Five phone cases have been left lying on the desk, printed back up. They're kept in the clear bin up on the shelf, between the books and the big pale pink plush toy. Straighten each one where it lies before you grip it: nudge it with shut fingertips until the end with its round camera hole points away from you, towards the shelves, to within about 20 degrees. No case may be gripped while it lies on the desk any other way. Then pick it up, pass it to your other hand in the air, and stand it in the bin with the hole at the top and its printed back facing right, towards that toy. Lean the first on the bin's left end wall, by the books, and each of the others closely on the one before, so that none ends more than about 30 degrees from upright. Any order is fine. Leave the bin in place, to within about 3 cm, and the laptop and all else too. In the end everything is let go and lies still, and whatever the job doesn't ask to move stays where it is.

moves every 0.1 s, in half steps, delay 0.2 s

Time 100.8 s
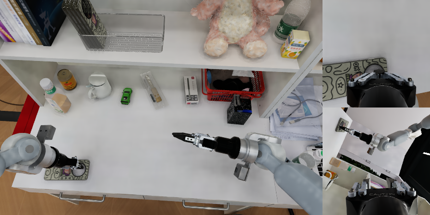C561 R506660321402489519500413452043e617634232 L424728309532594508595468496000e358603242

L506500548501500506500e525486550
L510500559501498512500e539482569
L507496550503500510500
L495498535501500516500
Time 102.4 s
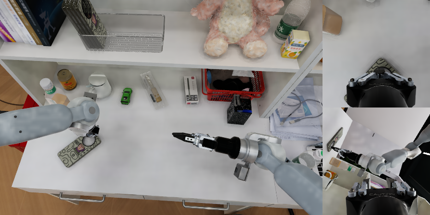C561 R506660321402489519500413452043e617634232 L421728342481597514598520497000e388597280

L417494514
L446496505
L453496496499498508500
L447494487497500516500
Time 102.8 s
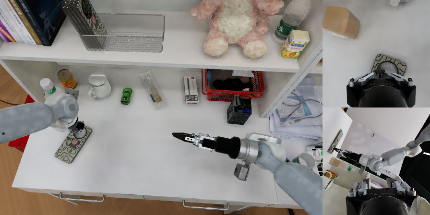C561 R506660321402489519500413452043e617634232 L407728346484598515599517498000e383595277

L438496480498500520500e511476507
L449498475498500518500e513474509
L491476491499500510500
L528456503
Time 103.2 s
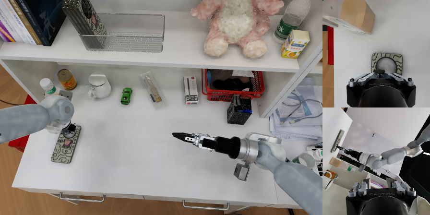C561 R506660321402489519500413452043e617634232 L397728343474596513596527498000e383593276

L529458485507504487540
L512474455512506473540e427464424
L494494452506502481540e453472448
L498494458505502486540
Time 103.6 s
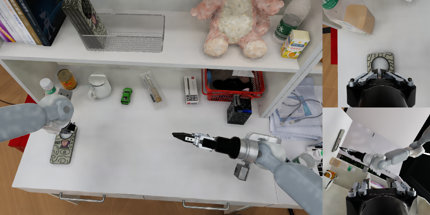C561 R506660321402489519500413452043e617634232 L399721340478596517597523498017e380588273

L500488462508504481540
L492492457506502481540
L501496472503502490535
L502494482503502492522
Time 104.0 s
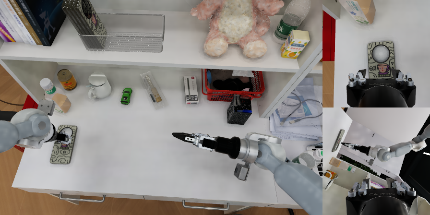C561 R506660321402489519500413452043e617634232 L398720331491597522600510497073e369585260

L502492482505502489510e485486471
L496494476503500492500e487484471
L496494480501502494500
L499496484503500494500
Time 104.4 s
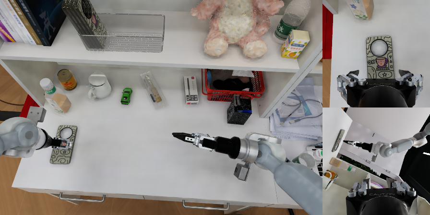C561 R506660321402489519500413452043e617634232 L398719327499597524600502496101e364585252

L499496484503500494500
L501498484503502492500e490492477
L499496488501502494500e495488484
L497498492
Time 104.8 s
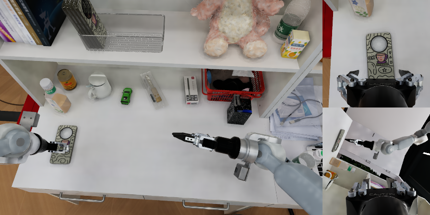C561 R506660321402489519500413452043e617634232 L398718324504596526600497496101e361585246

hold
hold
hold
hold
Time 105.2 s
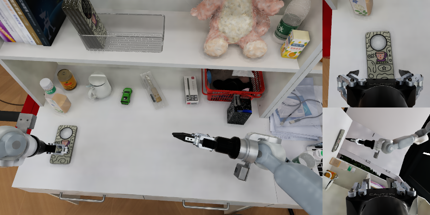C561 R506660321402489519500413452043e617634232 L398718323506596527600495495101e361584245

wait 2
L505524506500492500500
L511548509500486500500
L507550509498492502500
L501540514
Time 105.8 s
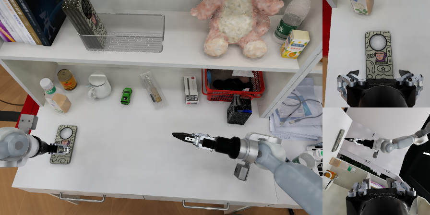C561 R506660321402489519500413452043e617634232 L399721323505596527600495499101e362584247

L497524512
L497516506
L498506504502500500467
L500500504502500500467
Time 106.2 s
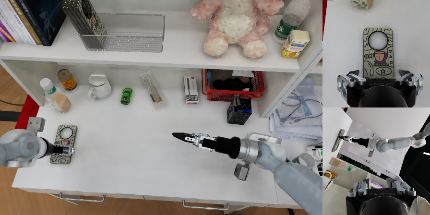C561 R506660321402489519500413452043e617634232 L399728324504596526600496501101e365586255

L500500502500498500476
L502500502500498498489
L500500502500500500489
L500500502500500500489
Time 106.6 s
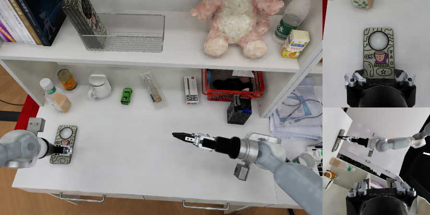C561 R506660321402489519500413452043e617634232 L399729325504596527600495502080e366587255

L498470500
L500440500
L502434504
L528448501500512502490e490488477
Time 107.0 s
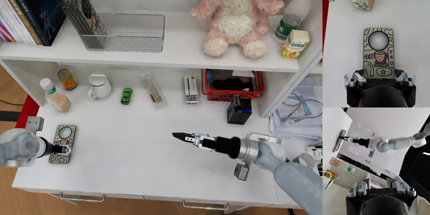C561 R506660321402489519500413452043e617634232 L399725325504596527600496502080e365586253

L550456501500522504490e504484500
L563454504500524502490
L559454507500524504490
L559454507501524506490
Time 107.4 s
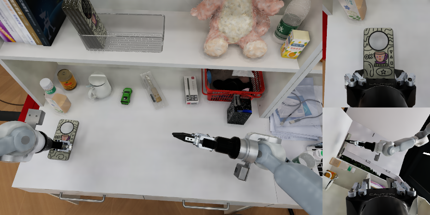C561 R506660321402489519500413452043e617634232 L405714325504596526600498492080e363582249

L559454505501524506490
L559454505502526504490e533450527
L559454505502526504490e541440530
L553458503501524506490
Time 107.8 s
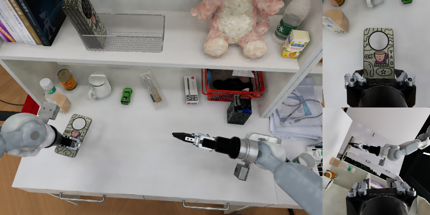C561 R506660321402489519500413452043e617634232 L417705326505597526597501475080e367576253

L552460501499524506490
L558456503501526506490
L559452507503524506490e554438523
L558454503500524504490e564430522
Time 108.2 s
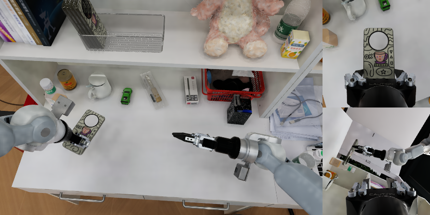C561 R506660321402489519500413452043e617634232 L428697327506597525591505459080e375566258

L553456503501526506490
L548460502501524506490
L555456503501524506490e559446511
L559452507501524506490e571438509
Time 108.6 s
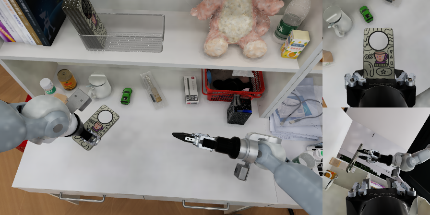C561 R506660321402489519500413452043e617634232 L439688328507597524582509443080e385555262

L551454507503524506490
L549456508503524506490
L555454507503524506490e566450498
L557454509503522506490e576444495
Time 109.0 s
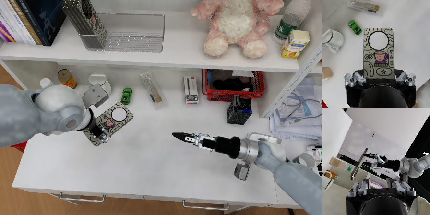C561 R506660321402489519500413452043e617634232 L451679328507597523570512430080e396545263

L549454510503522508490
L551454509501524506490
L555454509502524504490e563460486
L555452511502522504490e575456481
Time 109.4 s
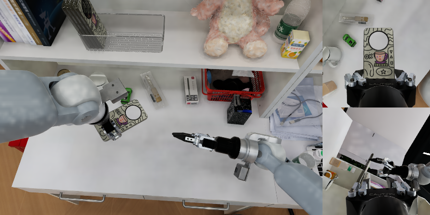C561 R506660321402489519500413452043e617634232 L462670328507597522556515419080e408537262

L549452510503524508490
L549454512505522506490
L533472507505556514490e541480486
L511490505504592524490e527486491
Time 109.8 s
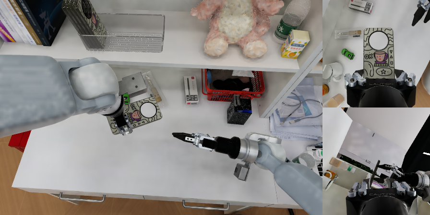C561 R506660321402489519500413452043e617634232 L474661329507597522541517410080e419531260

L492500501505600530490
L496500502505598528490
L496500498505598528490e477512510
L496498500505598528490e459520516
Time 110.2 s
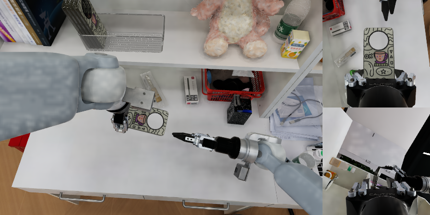C561 R506660321402489519500413452043e617634232 L477659329505597522473523406080e424529258

R470496505 L506500497502584520490
R441492510 L506498499504572518490
R426482507 L500498502503564516490e475514510
R454486504 L498500500501536510490e469518513
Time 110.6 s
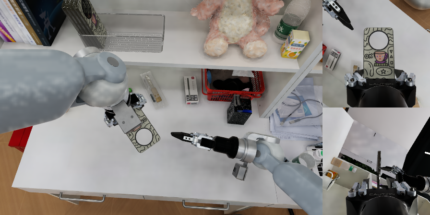C561 R503661322402490520499412452043e617635233 L476660327502597523417514446080e420531260

R464488505 L504502498498508500490
R463492507 L504498500
R458488504
R470490503
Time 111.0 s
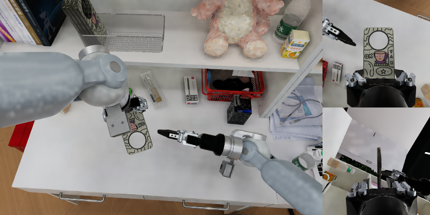C561 R494659324402490519500412452043e614637237 L475660327502597523406509466080e417533261

R478492504 Le482512506
R480492504 Le479514508
R480492504
R482492504
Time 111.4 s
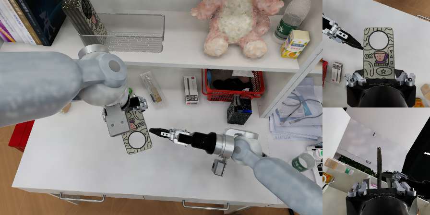C561 R488659324402490519500412452043e612639239 L475660327502597523406509466080e416533262

R482492504
R482494502
R482494502
R490494501502500500460
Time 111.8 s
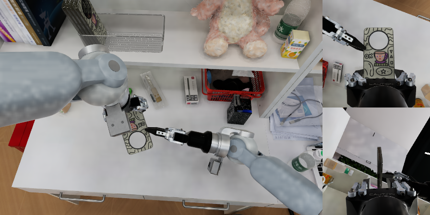C561 R485658325402490519500412452043e610640240 L475660327502597523406510466080e415534262

R496494500502500500460 Le488508505
R498496500500500500469 Le490508503
R498500502500500500489
R500500502500500500491
